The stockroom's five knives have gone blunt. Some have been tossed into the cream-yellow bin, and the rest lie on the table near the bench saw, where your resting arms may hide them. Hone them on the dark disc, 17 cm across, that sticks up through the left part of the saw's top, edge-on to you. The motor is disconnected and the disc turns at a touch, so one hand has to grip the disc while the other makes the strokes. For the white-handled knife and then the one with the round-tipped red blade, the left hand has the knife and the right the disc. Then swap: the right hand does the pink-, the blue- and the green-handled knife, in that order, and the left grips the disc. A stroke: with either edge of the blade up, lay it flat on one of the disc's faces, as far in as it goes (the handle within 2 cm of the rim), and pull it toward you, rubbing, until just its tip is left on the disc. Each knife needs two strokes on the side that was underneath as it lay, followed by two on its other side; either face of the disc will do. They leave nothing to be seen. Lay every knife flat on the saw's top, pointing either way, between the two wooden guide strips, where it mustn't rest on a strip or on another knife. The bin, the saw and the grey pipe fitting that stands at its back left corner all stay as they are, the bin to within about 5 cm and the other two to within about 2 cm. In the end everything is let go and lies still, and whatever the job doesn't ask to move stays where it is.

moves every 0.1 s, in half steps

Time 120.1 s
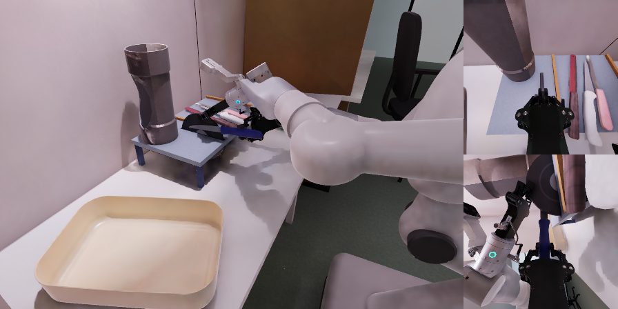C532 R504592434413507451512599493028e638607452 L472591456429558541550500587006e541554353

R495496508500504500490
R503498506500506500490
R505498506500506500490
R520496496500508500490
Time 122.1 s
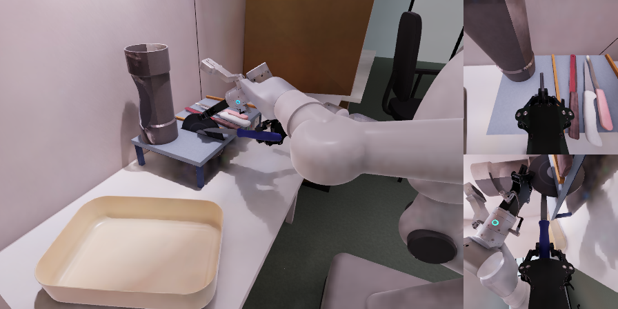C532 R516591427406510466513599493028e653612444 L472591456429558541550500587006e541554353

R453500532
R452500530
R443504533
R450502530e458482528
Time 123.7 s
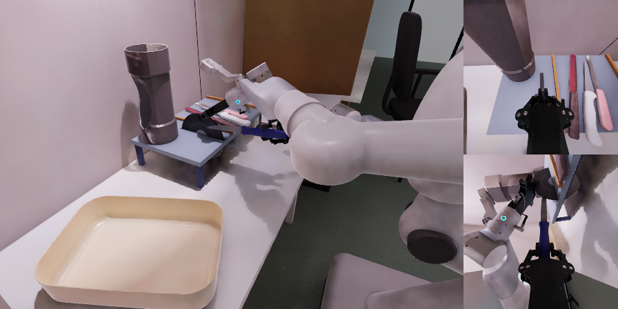C532 R522589426403511479512599493028e660613442 L472591456429558541550500587006e541554353

R538498479
R529498483500504500490
R533496483500506500490
R525498484
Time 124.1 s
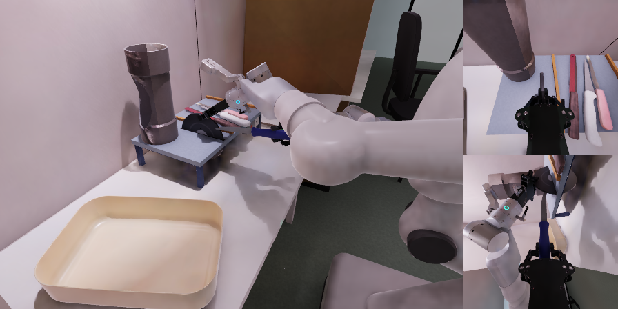C532 R528588422402511481512599493028e666613440 L472591456429558541550500587006e541554353

R521498484
R523496484
R525496482
R519500486500498500490
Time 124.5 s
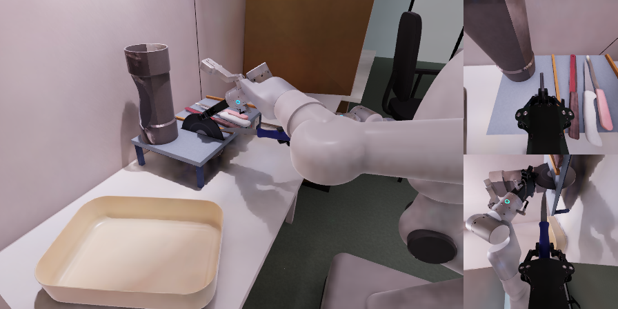C532 R532587419402511481512599493028e670613438 L472591456429558541550500587006e541554353

R515500489
R515498489
R515496489
R513496491
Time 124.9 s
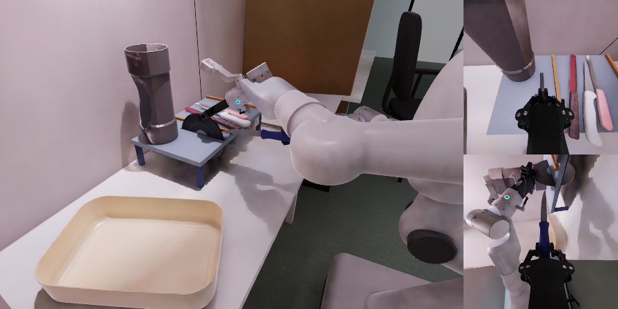C532 R535587417402511481512599493028e672612438 L472591456429558541550500587006e541554353

R511496493500498500490
R508498495
R504500498
hold
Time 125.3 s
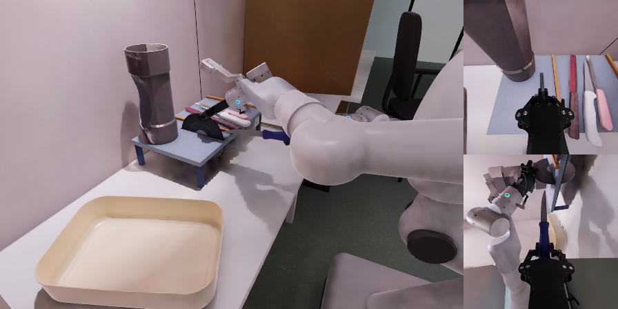C532 R536587416403511480512599493028e673612438 L472591456429558541550500587006e541554353

hold
R506500503506498503490
R509498509511498507490
R513504529521500506490
R516508543529502506490
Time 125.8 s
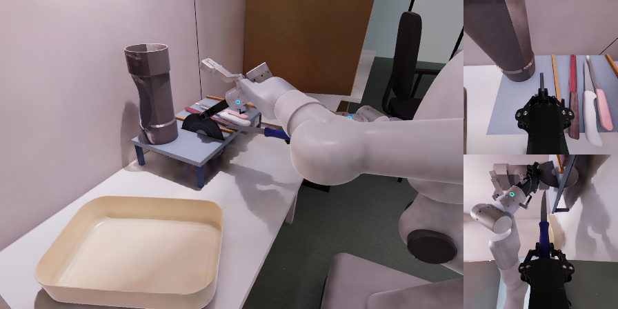C532 R538587420402509480509600503028e676611442 L472591456429558541550500587006e541554353

R507516560532504499490
R500524566531506491490
R494514551522504494490
R488512551519504492490
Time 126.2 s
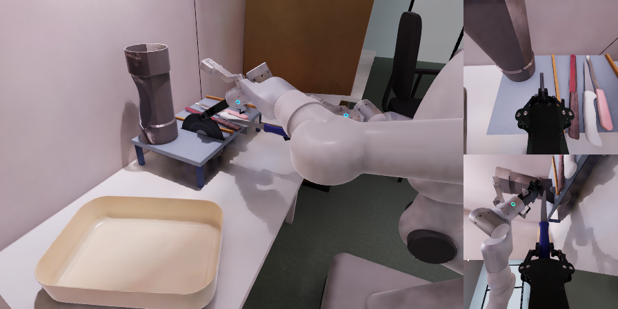C532 R538591430403516485513597521028e676609450 L472591456429558541550500587006e541554353

R481516564525508486490
R483508556521508490490
R481500554523506490490
R476506564529506485490
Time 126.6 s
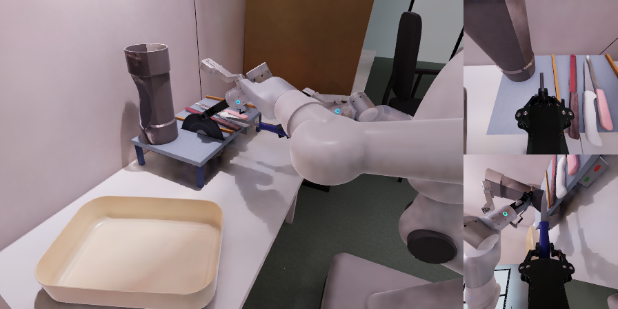C532 R535594441404528493524590536028e671607456 L472591456429558541550500587006e541554353

R478494552521506492490
R478492552521506492490
R475498562529504487490
R478494550521504492490
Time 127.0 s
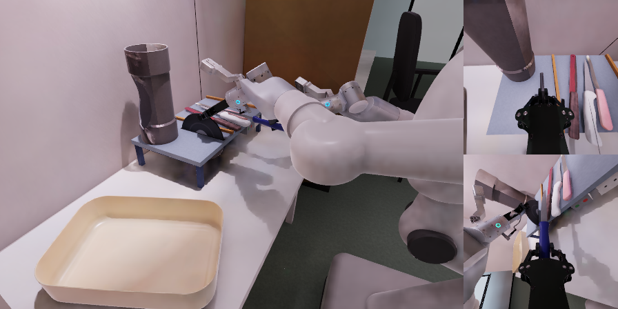C532 R530594452407536501532581550028e663605462 L472591456429558541550500587006e541554353

R478492550521504492490
R473498559527504486490
R478492550521504490490
R478492548521502490490
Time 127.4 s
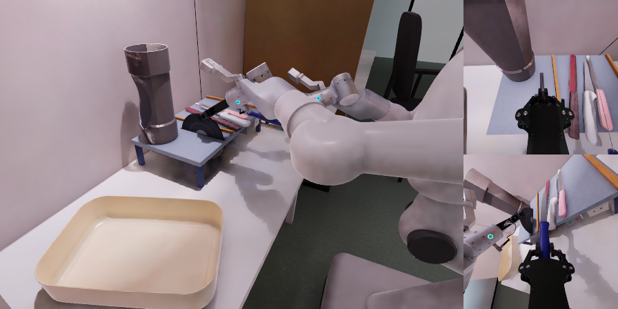C532 R526594461410542509539570560028e656602468 L472591456429558541550500587006e541554353

R475502560527502482490
R478496550521504488490
R478492548519502488490
R475504558525502482490
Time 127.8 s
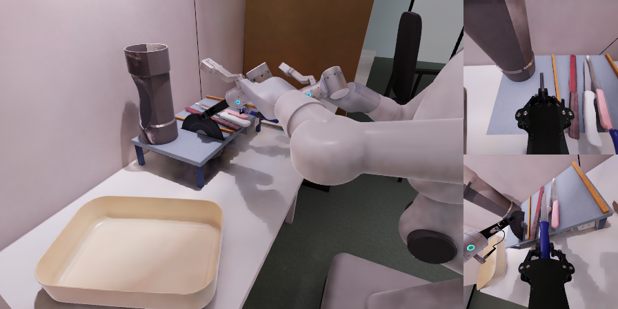C532 R522595471416551517547554570028e649597472 L472591456429558541550500587006e541554353

R478496550519502488490
R478496548519502486490
R475504560524502480490
R478494548519502486490
